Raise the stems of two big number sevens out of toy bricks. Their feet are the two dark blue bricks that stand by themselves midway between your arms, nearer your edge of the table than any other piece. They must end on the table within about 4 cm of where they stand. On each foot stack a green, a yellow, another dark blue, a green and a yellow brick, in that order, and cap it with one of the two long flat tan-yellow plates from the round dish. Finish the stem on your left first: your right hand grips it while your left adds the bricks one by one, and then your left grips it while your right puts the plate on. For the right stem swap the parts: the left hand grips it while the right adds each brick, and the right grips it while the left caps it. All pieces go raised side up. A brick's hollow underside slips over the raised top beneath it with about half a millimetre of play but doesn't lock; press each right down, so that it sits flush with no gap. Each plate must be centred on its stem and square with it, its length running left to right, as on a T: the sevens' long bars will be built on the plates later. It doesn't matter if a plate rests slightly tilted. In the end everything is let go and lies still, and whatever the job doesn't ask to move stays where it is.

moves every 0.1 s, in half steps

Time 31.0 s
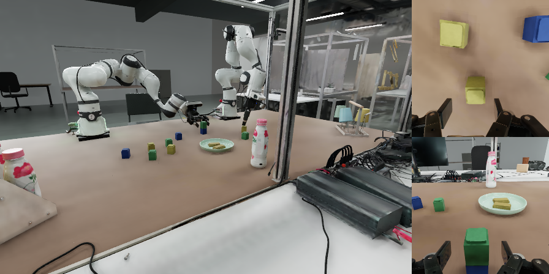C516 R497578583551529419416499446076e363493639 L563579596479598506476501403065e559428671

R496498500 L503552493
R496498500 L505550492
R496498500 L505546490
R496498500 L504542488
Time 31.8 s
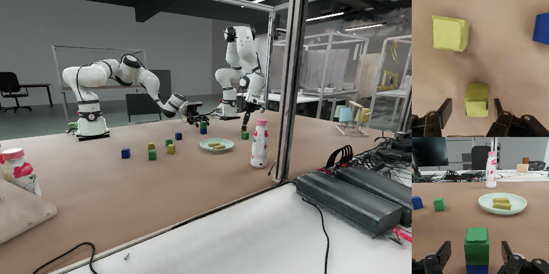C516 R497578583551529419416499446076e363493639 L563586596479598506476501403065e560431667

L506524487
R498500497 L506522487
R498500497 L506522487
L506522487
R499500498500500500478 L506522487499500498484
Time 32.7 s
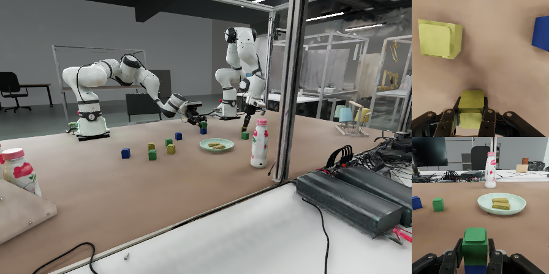C516 R497578582551529419415499447036e363493639 L564589594480598506476501403032e561433663

R502500499500500500460 L501498502500500500469
R502500499500500500468 L500498504500500500469
R502500499500500500468 L500498504500500500469
R502500499500500500468 L500498504
L500498504
L500498504
L500498504
L500498504
L500498504
L499498503
L499498503
L499498503
R500504500 L499468503500504500490
R500506500 L499438503500508500490
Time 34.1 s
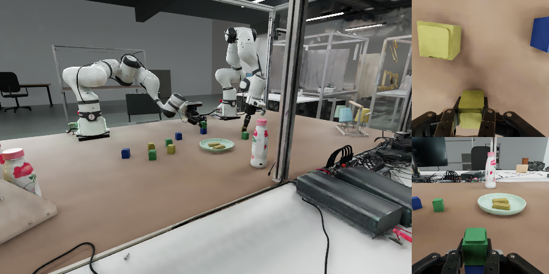C516 R497578582551529419415499447032e363493639 L564589594480598506475501403032e561433664

R500510500 L500408504499510503490
R501510502 L500414504501510502490
R501508502 L484412505501518502490
R501508502 L466418506501526502490
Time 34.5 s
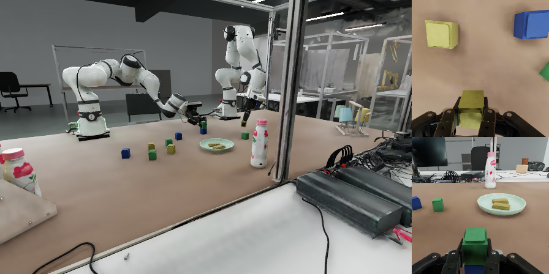C516 R497578582551529419415499447032e363493639 L562578593477597506470498405032e559429670

R501508502 L457426507501530502490
R501508502 L442438500502530499490
R501508502 L431450497502530499490
R501508502 L421458494502530499490
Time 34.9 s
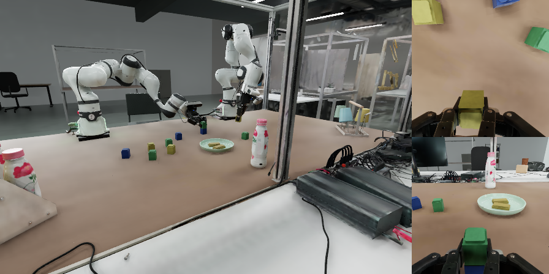C516 R497578582551529419415499447032e363493639 L551570593475596508458496409032e556426675

R501508502 L443470495503522498490
R501508502 L444470492503522498490
R501508502 L442470489503524498490
R501508502 L431466486502528499490
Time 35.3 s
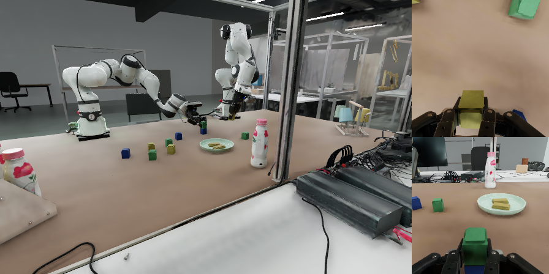C516 R497578582551529419415499447032e363493639 L540567592474596510448495415032e553426676

R501508502 L448470487501522497490
R501508502 L443470487501522497490
R501508502 L439472488502522499490
R501508502 L428470485502526499490
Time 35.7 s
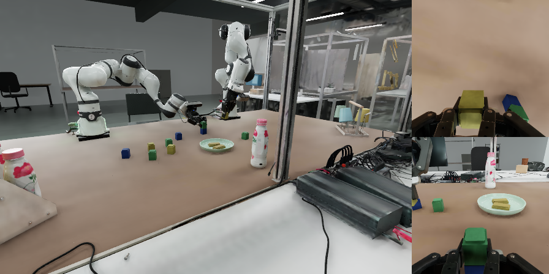C516 R497578582551529419415499447032e363493639 L529564590474596512440493420032e551426676

R501508502 L445474486503520498490
R501508502 L441478484503522498490
R501508502 L438484482503524498490
R501508502 L425488477502528499490
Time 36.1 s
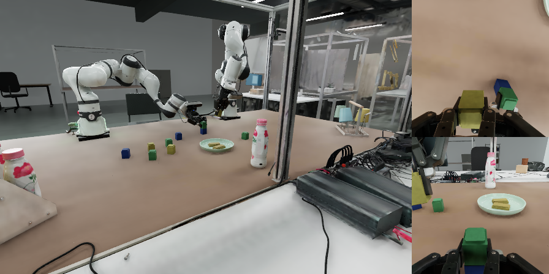C516 R497578582551529419415499447032e363493639 L518561589473595514432492427032e549426675

R501508502 L444496480502522496490
R501508502 L442504477503524498490
R501508502 L444510478503524498490
R501508502 L443510476503524498490
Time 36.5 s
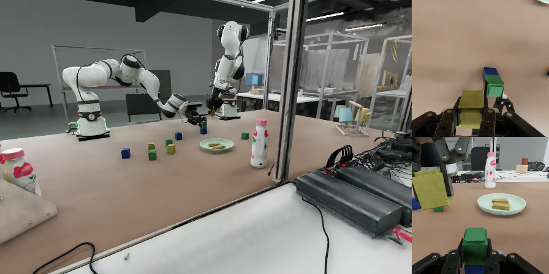C516 R497578582551529419415499447032e363493639 L507560588473595516425490435032e547427673

R501508502 L449510477502522496490
R501508502 L462510479502518496490
R501508502 L476516479504514495490
R501508502 L487522482504510495490
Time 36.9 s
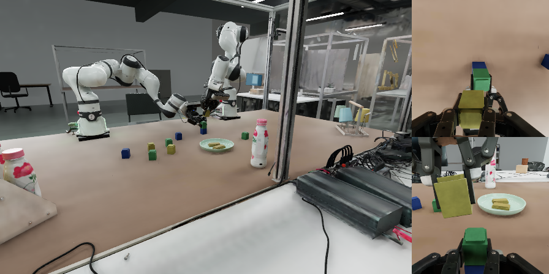C516 R497578582551529419415499447032e363493639 L500561587473595518421489440032e546429669

R501508502 L495524484503510493490
R501508502 L495524484503508493490
R501508502 L495524484501508495490
R501508502 L494522483501508495490
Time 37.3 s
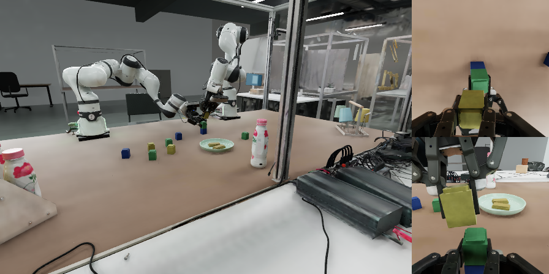C516 R497578582551529419415499447032e363493639 L499564587473594520419489442032e546430667

R501508502 L493522481500506496490
R501508502 L495520480499506494490
R501508502 L499516479499506494490
R501508502 L502512480499504494490
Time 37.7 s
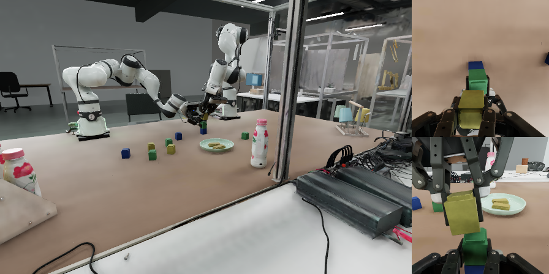C516 R497578582551529419415499447032e363493639 L497566587473594521419489443032e546431665

R501508502 L502510480499504494490
R501508502 L505508481499504494490
R501508502 L505508481499504494490
R501508502 L502508485499502494490
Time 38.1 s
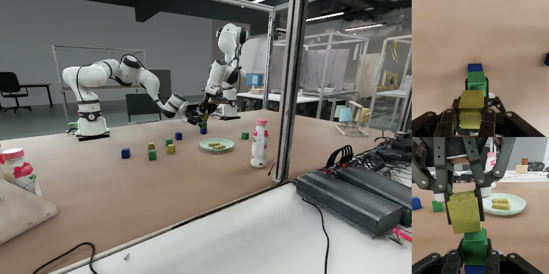C516 R497578582551529419415499447032e363493639 L498566586474594520417489444032e546432664

R501508502 L501506490
R501508502 L501504495
R501508502
R501508502
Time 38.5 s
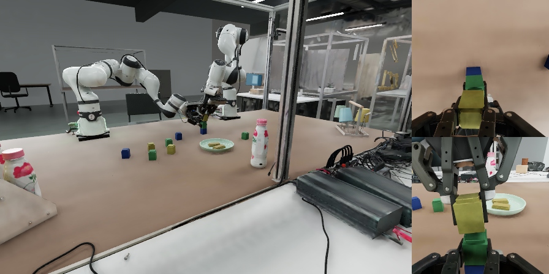C516 R497578582551529419415499447032e363493639 L497567584476595520417491445032e545433663

R501508502 L504496502
R501508502 L502496503
R501508502 L502496503
R501508502 L502496503
R501508502 L502496503
R501508502 L502496503
R501508502 L502496503
R501508502 L502496503
R501508502 L502502503
R501508502 L500506504502502499490
R501508502 L499512503
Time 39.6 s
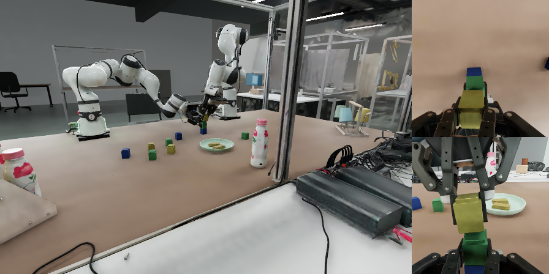C516 R497578582551529419415499447032e363493639 L498567584476595520417491444032e545433663

R501508502 L499516503503502498490
R501508502 L498516504
R501508502 L497514502
R501508502 L497514502
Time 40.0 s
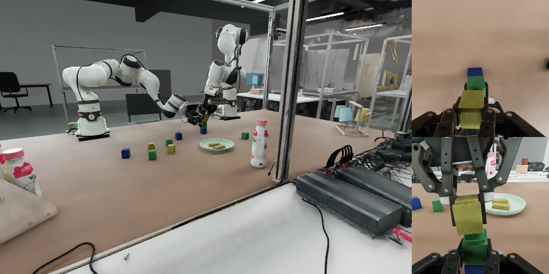C516 R497578582551529419415499447032e363493639 L498568585477595521417492445032e545433662

R501508502 L498512501
R501508502 L498512501
R501508502 L497512499
R501508502 L497510499
R501508502 L496506498
R501508502 L498502497
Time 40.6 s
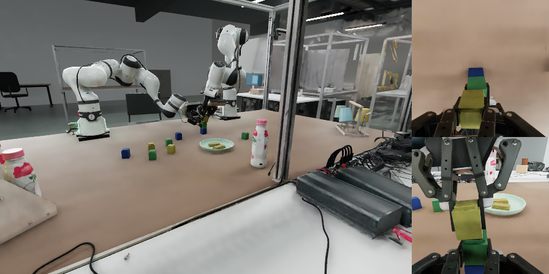C516 R497578582551529419415499447032e363493639 L498569585477595522417493445032e545434661

R501508502 L498500497
R501508502
R501508502
R501508502
R501508502
R501508502 L499504505503498501490
R501508502 L497508511507498503490
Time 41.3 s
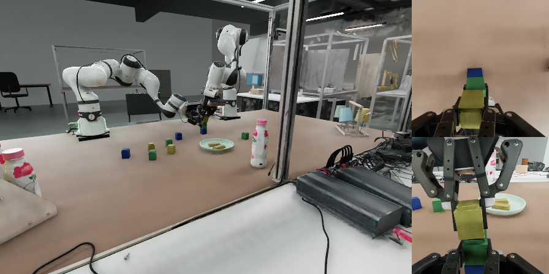C516 R497578582551529419415499447032e363493639 L498569585477595522417493445032e545434661

R501508502 L494508518505498504490
R501508502 L491508520505498504490
R501508502 L489508521
R501508502 L487506522
R501508502 L484506517
R501508502 L479506512
R501508502 L476506507
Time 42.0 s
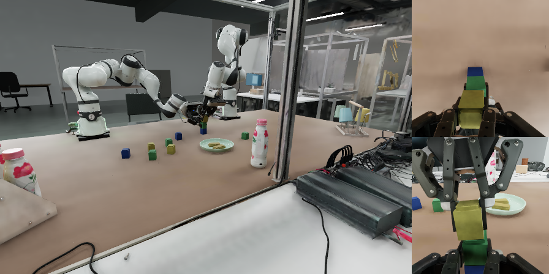C516 R497578582551529419415499447032e363493639 L497569585477595523417493445032e545434661

R501508502 L475506501
R501508502 L476506498
R501508502 L477506497
R501508502 L478506495
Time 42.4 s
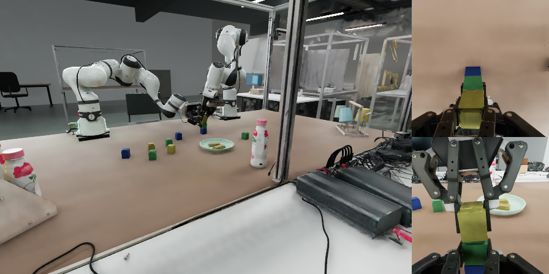C516 R497578582551529419415499447032e363493639 L496570585477594524417494444032e544435660

R502508503 L478504499
R502508503 L479504501
R502508503 L480508502
R502508503 L484510505
R502508503 L484510505
R502508503 L484510505
R502508503 L484510505
R502508503 L484510505
R502508503 L484510505
R502508503 L484510505
R502508503 L484510505
R502508503 L484510505
R502508503 L484510505
R502508503 L484510505
R502508503 L484510505
R502508503 L484510505
R502508503 L484510505
R502508503 L486514504499500503490
R502508503 L489520502498498501490
R502508503 L488520503496498498490
